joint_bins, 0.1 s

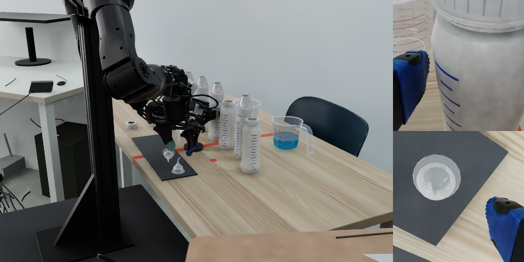R joints -4 44 -39 109 32 -14 -66, 167 -150 67, 14 6 -99, 47 -88 1, 49. L joints -11 5 31 39 -16 18 -39, 368 24 101, 99 -13 -6, -14 -99 -3, 58. Camera -270 -1127 508, 42 84 -34, 90 -45 0

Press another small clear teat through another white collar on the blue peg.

127 124 126 119 126 130 134 133 128 128 128 128 128 128 128 162
